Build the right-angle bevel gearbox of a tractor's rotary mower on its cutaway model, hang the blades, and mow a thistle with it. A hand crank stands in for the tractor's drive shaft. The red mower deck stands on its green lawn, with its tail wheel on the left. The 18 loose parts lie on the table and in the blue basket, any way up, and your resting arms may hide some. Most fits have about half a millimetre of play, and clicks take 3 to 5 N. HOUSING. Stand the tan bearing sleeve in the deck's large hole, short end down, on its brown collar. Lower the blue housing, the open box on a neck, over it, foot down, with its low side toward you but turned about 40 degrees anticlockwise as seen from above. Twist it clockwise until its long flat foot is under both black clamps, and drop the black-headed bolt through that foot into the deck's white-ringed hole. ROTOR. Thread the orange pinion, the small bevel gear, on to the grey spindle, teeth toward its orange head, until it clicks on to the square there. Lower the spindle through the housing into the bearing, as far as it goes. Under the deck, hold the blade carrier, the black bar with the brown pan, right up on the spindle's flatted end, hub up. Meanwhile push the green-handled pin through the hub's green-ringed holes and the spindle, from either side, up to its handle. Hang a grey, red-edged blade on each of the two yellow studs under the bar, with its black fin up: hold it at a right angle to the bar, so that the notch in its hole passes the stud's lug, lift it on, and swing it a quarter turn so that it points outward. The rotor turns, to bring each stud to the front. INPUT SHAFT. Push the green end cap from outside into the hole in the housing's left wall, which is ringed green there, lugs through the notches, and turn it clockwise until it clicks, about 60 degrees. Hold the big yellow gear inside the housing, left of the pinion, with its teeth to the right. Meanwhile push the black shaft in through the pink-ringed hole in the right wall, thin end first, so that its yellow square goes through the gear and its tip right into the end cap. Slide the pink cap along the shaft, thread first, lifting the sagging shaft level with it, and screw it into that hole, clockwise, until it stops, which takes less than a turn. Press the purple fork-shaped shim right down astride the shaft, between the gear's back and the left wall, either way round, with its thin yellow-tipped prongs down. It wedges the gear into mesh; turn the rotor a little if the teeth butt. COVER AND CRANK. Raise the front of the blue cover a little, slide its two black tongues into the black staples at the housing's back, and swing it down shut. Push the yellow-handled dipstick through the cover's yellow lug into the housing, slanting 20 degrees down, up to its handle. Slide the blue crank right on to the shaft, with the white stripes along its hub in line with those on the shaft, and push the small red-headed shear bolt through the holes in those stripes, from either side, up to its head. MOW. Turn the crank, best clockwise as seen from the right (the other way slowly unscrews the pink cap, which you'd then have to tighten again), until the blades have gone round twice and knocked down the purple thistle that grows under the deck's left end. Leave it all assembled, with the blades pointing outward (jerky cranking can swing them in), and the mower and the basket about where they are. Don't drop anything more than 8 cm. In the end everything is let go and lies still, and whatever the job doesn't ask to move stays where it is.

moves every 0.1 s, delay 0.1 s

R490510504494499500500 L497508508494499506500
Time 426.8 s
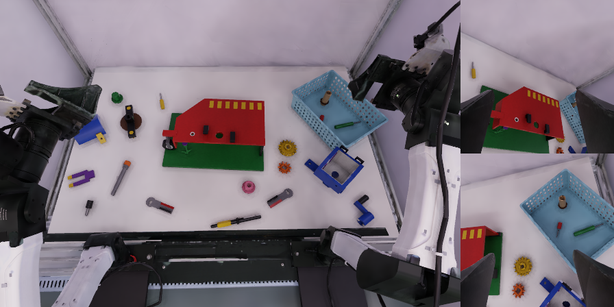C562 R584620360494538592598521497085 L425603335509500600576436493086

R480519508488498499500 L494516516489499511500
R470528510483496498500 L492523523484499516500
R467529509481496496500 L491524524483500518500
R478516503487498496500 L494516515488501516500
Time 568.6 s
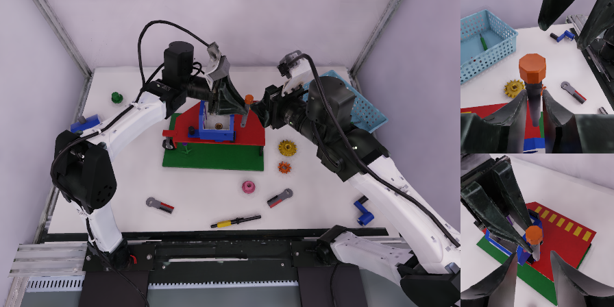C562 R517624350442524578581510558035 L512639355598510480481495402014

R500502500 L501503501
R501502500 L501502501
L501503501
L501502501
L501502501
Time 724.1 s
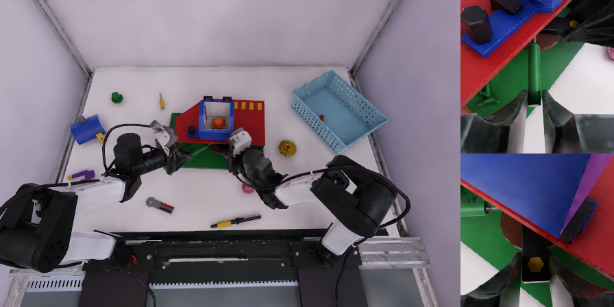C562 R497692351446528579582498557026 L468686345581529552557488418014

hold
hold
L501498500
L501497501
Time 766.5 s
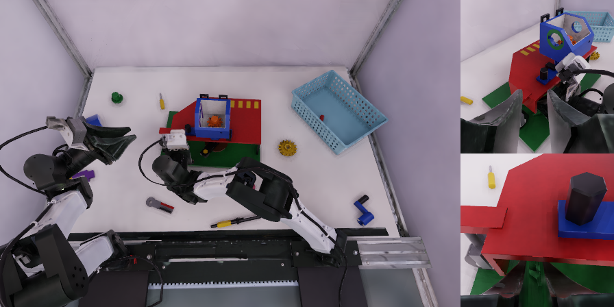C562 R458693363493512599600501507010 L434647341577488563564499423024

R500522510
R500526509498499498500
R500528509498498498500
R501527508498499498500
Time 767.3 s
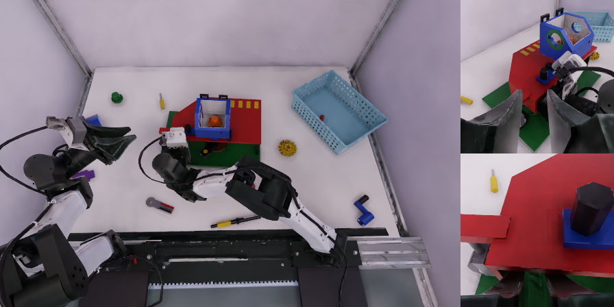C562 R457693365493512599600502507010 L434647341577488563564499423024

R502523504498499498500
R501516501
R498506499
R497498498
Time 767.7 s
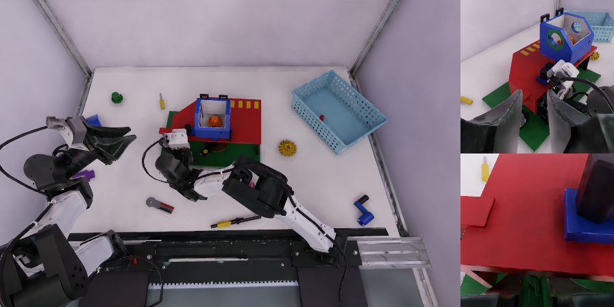C562 R459700366493514599600499508010 L434647341577488563564499423024

R498497498
R499497499
R500498499
R501498500
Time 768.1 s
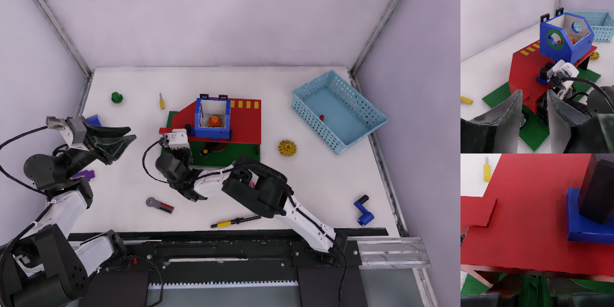C562 R458699366492513599600501508010 L434647341577488563564499423024

R501498500
R501498500
R501498500
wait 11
R501501500
R500503501
R500504501
R501505502
R501506502
R500507502
R500508501
R500509501500500499500
R500509501
R500509501
R500509501
R500510501
R500509501
R500509501
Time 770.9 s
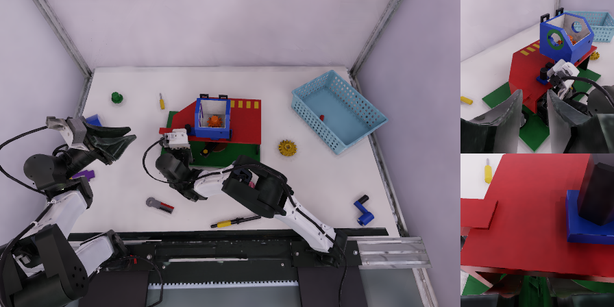C562 R458699367492513599600501508010 L434647341577488563564499423024

R500509501
R500506501
hold
hold
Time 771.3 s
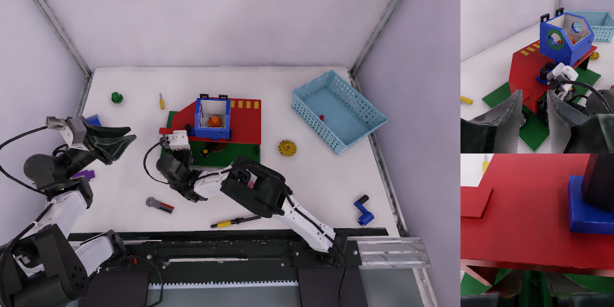C562 R458701367492513599600501508010 L434647341577488563564499423024

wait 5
R501502500
R501502501
R500503501
R500503501
R500503500
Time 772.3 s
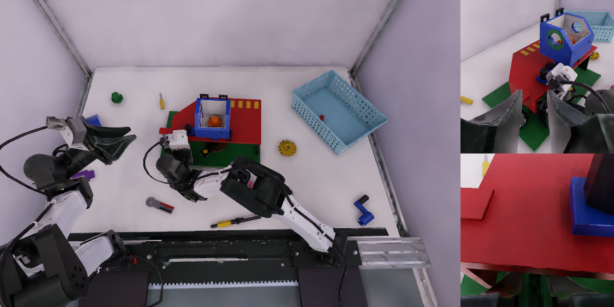C562 R458701367492513599600501508010 L434647341577488563564499423024

R500503500
R501503499
R501503499
R501503499
R501503499
R501503499
R501503500
R501503500
R500503499
R501503499
R501503499
R500502499
R501503499
R501503499
R501503499
R501503499
R501503499
R501502499
R501502499
R501502499
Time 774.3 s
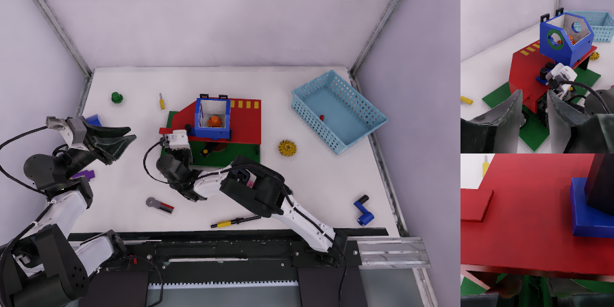C562 R458701367492513599600501508010 L434647341577488563564499423024

R500503499
R501502500
R501502500
R500502499
R501502500
R501502500
R500502500499500498489
R501502500500501498489
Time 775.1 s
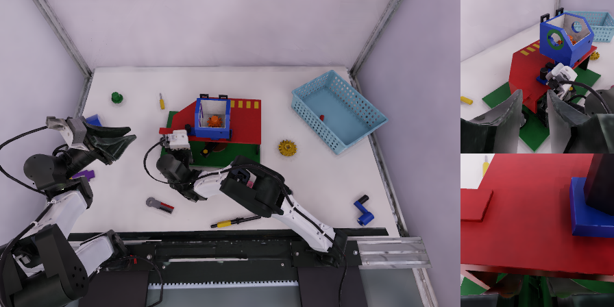C562 R458701367493513599600501507006 L434647341577488563564499423024

R500502499500500499494
R499502499
R499502499
R499502499
R499502499
R499502499
R499502499
R499502499
R499502499
R499502499
R499502499
R499502499
R499502499
R499502499
R499500498
R498498498502499500498
R498497498503499500498
R499496498504500500498
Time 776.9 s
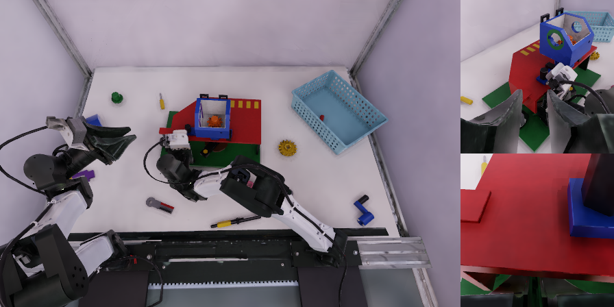C562 R458701367493512599600501507003 L434647341577488563564499423024

R499494498504500501498
R499493498505501501498
R499492498505501501498
R499491497505501501498
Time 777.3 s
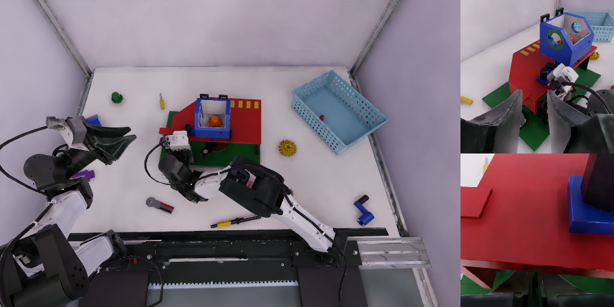C562 R458701367492510599600500508003 L434647341577488563564499423024

R499490497505501501498
R499489497506501502498
R500489496506501502498
R500488496506501502498
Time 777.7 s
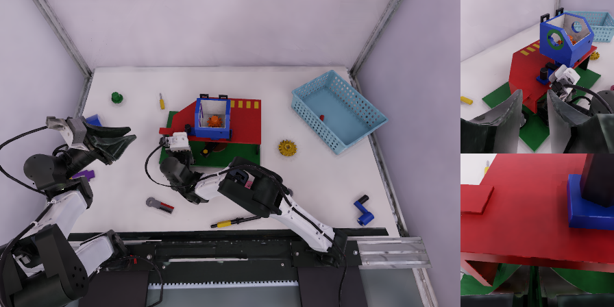C562 R458701367491507599600500509003 L434647341577488563564499423024

R499489496505502502498
R499489496504502502498
R499489497503502502498
R499489497503502502498
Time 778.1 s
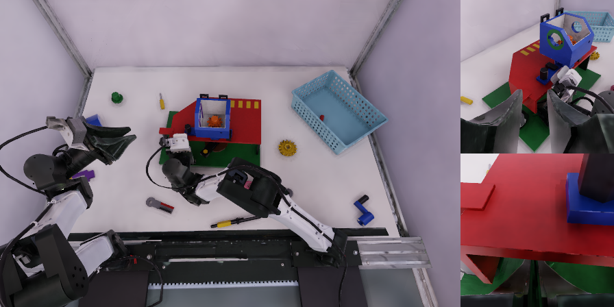C562 R458701367491505599600500509003 L434647341577488563564499423024

R499489497503502502498
R499489497503502502498
R500490497502502502498
R500490497502502502498
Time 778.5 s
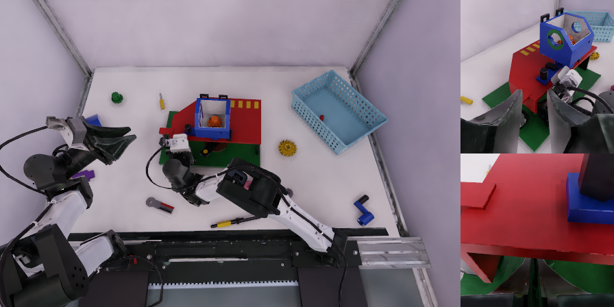C562 R458701367491504599600500509003 L434647341577488563564499423024

R500491497501502502498
R500491498501502502498
R500491498501502502498
R500491498501502502498
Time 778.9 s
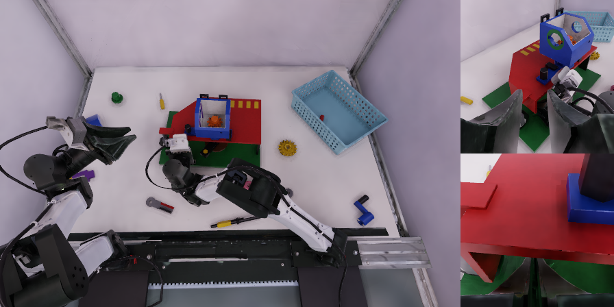C562 R458701367491504599600499509003 L434647341577488563564499423024

R500496499501501501506
R500501500500500500500
R499499501499500501500
R499497501499501503500
R498495502499501503500
R498494502499501504500
R498492503499502504500
R497490504499502505500
R498489504498502505500
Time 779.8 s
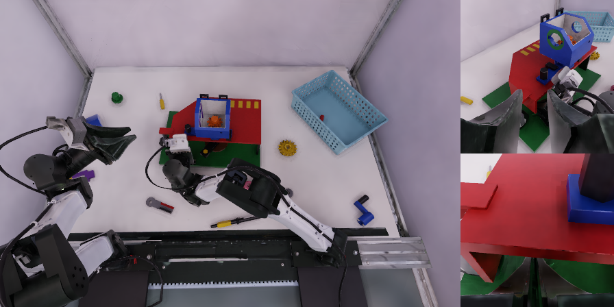C562 R458700367491504600600499509003 L434647341577488563564499423024

R498488505498502505500
R498487505498502505500
R498487504499502504500
R498487503499501503500
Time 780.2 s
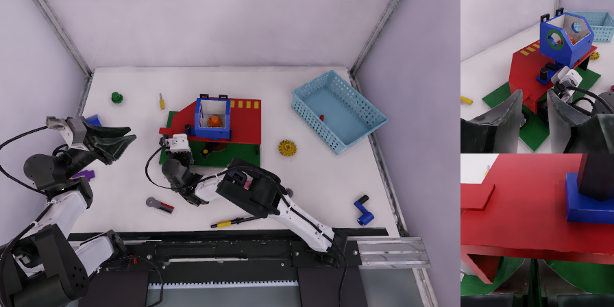C562 R458701367492505600600501508003 L434647341577488563564499423024

R498487501500500502500
R498489500
R498490499500500501500
R499491498501500501500
R499491498
R499490497502500501500
R500489496503500501500
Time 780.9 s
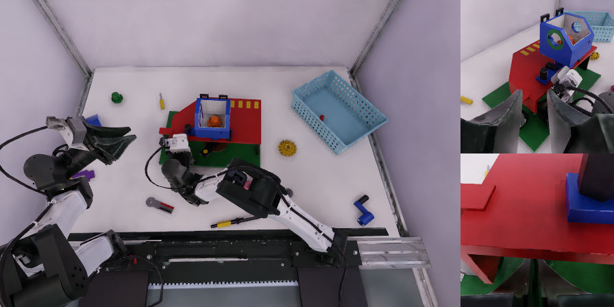C562 R458701367492505600600500508003 L434647341577488563564499423024

R500489496504501502500
R500489496504501502500
R500490496503501502500
R499492496
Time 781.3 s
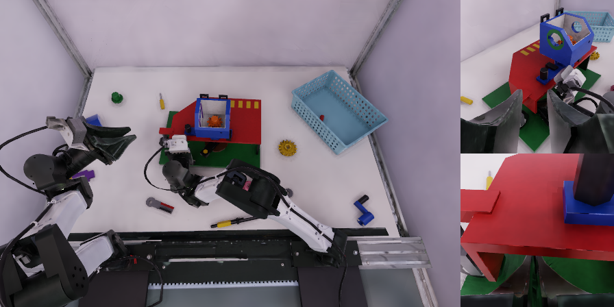C562 R459698366493501600600500507003 L434647341577488563564499423024

R499494497
R499495498
R499496499
R499496499
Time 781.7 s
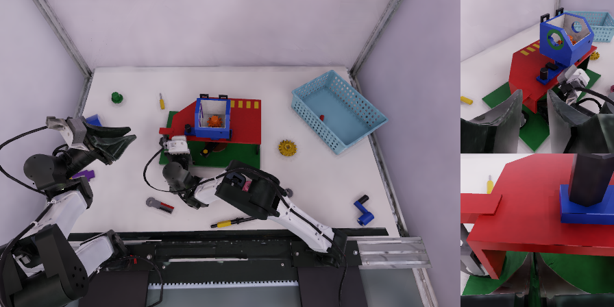C562 R459697365494500600600500506002 L434647341577488563564499423024

R499496499
R499497499
R499497500
R498496500
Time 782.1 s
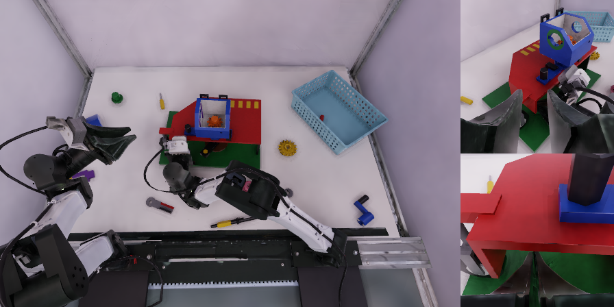C562 R459698364494501600600499506000 L434647341577488563564499423024

R497492503500499503506
R497489505501499504500
R500500500500500500500
hold
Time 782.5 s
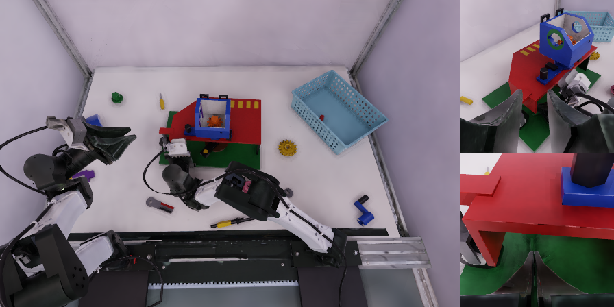C562 R459700364493502600600497507000 L434647341577488563564499423024

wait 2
R500498502499500501514
R500497504499500502510
R499495504498500502508
R499492505499500503500
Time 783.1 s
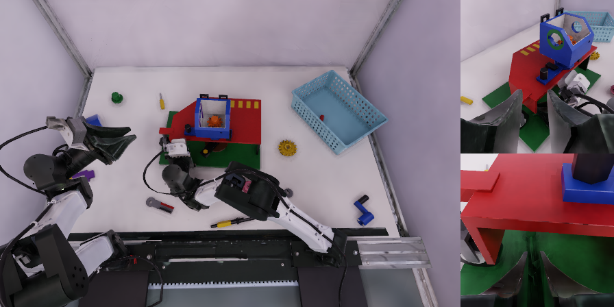C562 R459701363494503600600496507011 L434647341577488563564499423024

R497491506499499503500
R497491508500499504500
R496493509500499503500
R497494510500500503500
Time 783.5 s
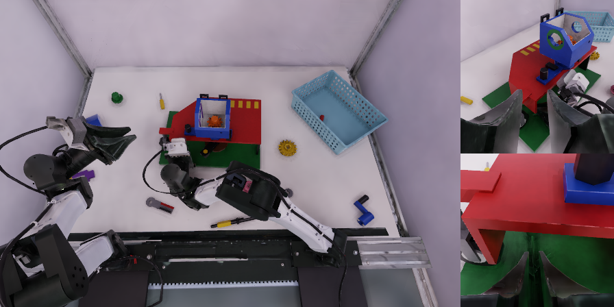C562 R459701364493505600600497507010 L434647341577488563564499423024

R496494511500500503500
R495493511500500503500
R494492509501499504500
R495493508501499504500
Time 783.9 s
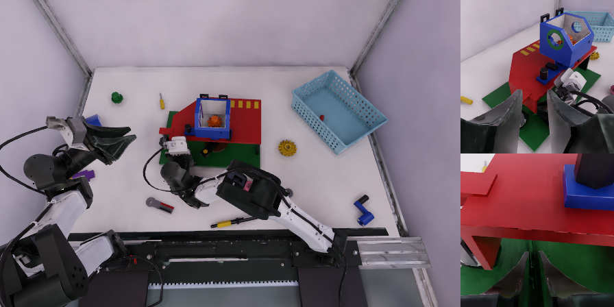C562 R459701365493505600600496507010 L434647341577488563564499423024

R496493507501499503500
R496493506501500503500
R496493507501500503500
R496494506501500503500
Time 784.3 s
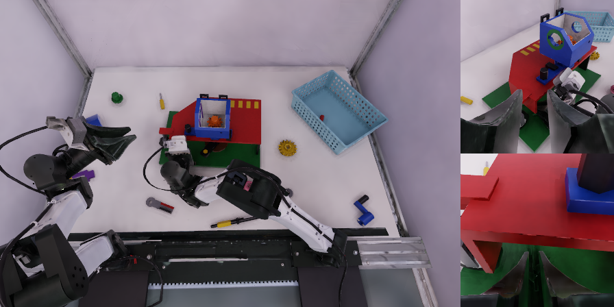C562 R459700365493505600600497507010 L434647341577488563564499423024

R497496504
hold
R500502500
R500502499
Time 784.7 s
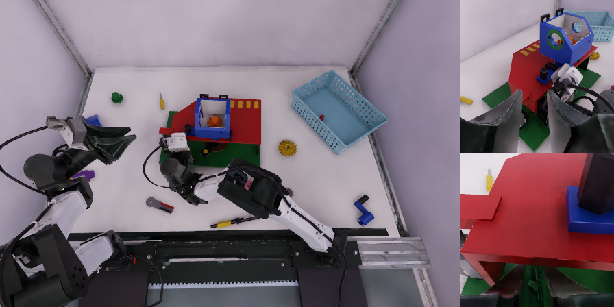C562 R458698367493504600600500507010 L434647341577488563564499423024

R500502499
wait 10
R500502501
R500502501
R501503501
R500504501
R500505502
R501507502
R501508502
R501509503499501500500
R501510503
R501510504
R502510504
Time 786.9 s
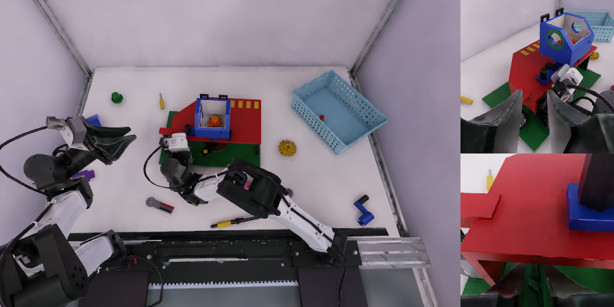C562 R458699367493504600600501507010 L434647341577488563564499423024

R502510504
R502509503
R501508502
R501507502
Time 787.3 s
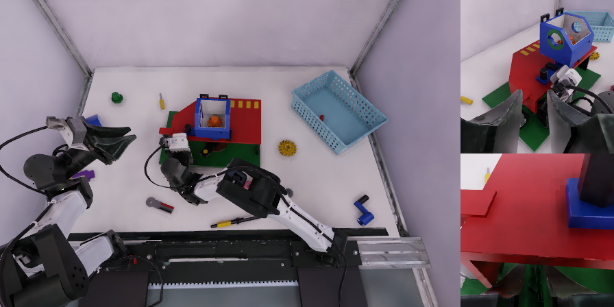C562 R458700367493505600600501507010 L434647341577488563564499423024

R501506502
R501506502
R501506502
R501504501
R501502501
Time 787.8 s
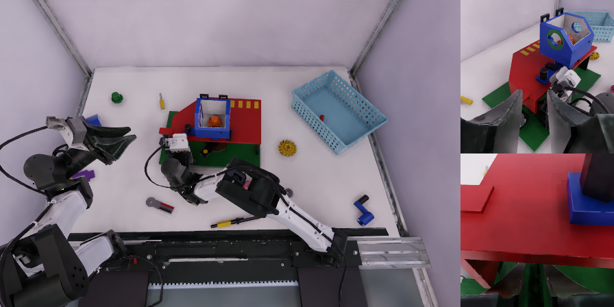C562 R458701368493505600600501507010 L434647341577488563564499423024

R501503500
R501502500
R500502500
R500502500
R500502500
R501502500
R501502499
R500502499
R501502499
R501502500
R500502499
R500502499
R501502499
R501502499
R501502499
R501502500
R501502500
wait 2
R500502500499500499490
R501502500499500499490
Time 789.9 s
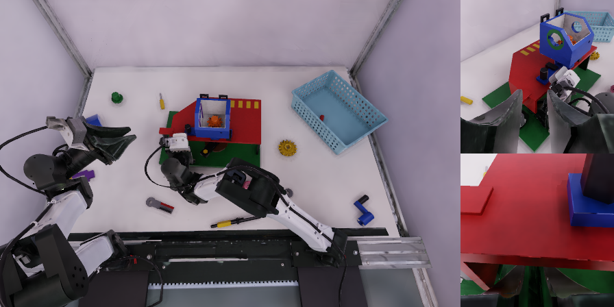C562 R459701368494505600600501506006 L434647341577488563564499423024

R500502499499500499494
R500502499
R500502499
R500502499
R500502499
R500502499
R500502499
R500502499
R500502499
R500502499
R500502499
R500502499
R500502499
R500502499
R501498500500500499498
R501494500500500500498
R501493500
R501494497
R502494495500500499498
R502492493
R502490491
R504488490
R504486489
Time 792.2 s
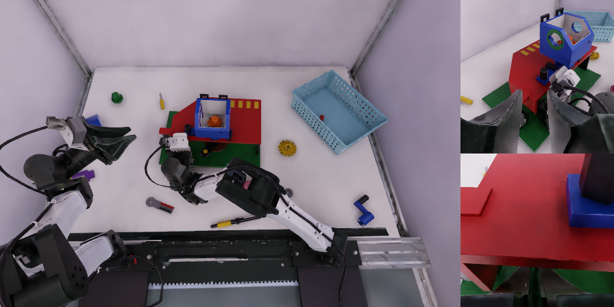C562 R458701368493505600600501507002 L434647341577488563564499423024

R504484487
R504482486500503499498
R504481486500503499498
R504479485501503499498
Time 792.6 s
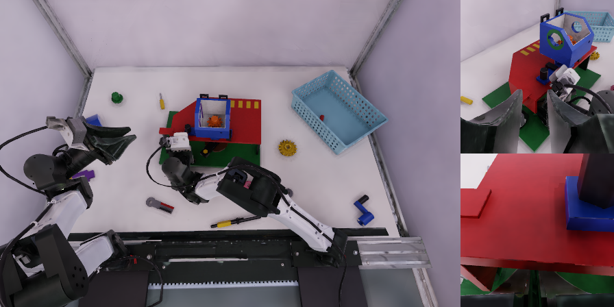C562 R458701368492506600600502508002 L434647341577488563564499423024

R505478484501503499498
R505477483501503499498
R505477482501504499498
R503478482502503499500
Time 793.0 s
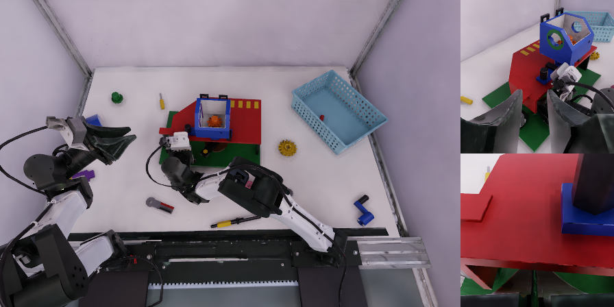C562 R459701366493508599600498507000 L434647341577488563564499423024

R500471488503502503500
R501470491503502504500
R500500500500500500500
R500500500
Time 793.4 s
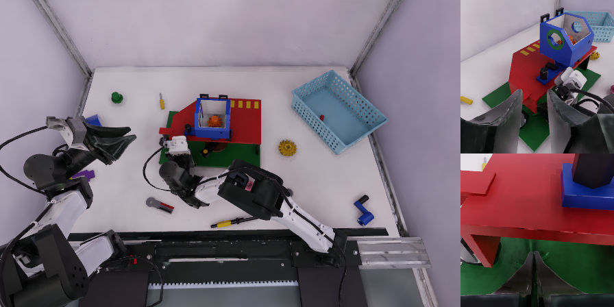C562 R460701364493508599600496507000 L434647341577488563564499423024

hold
R498498499
R499497498501500501514
R499495498501500502510
R499493499501500503509
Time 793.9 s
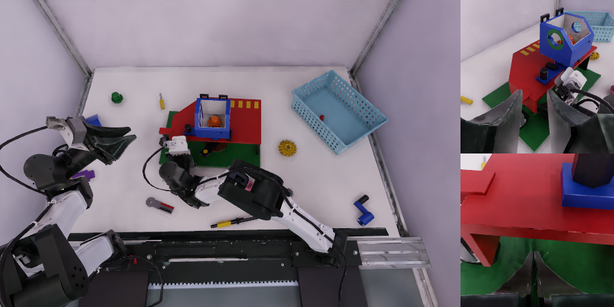C562 R460701364494508600600496506011 L434647341577488563564499423024

R498491499501500503500
R498489499501500504500
R498487499501500504500
R498486501501500504500
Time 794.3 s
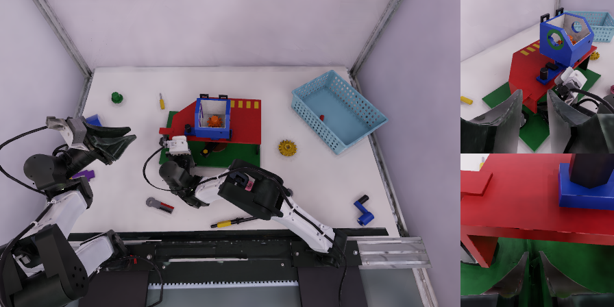C562 R460701364494508599600497506010 L434647341577488563564499423024

R497485503501500504500
R497485505501500504500
R495485507501499503500
R495486507501499503500
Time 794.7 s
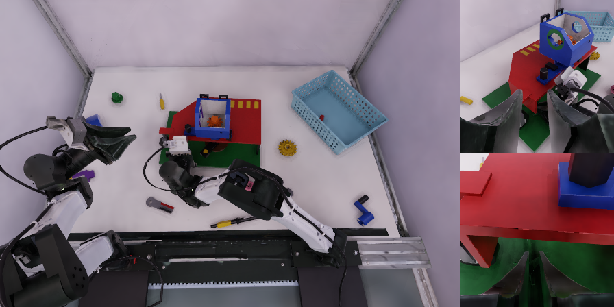C562 R460701364494508599600497506010 L434647341577488563564499423024

R495487507502499503500
R496488507502500504500
R496489508502500504500
R496490509502500504500
R496491509502500504500
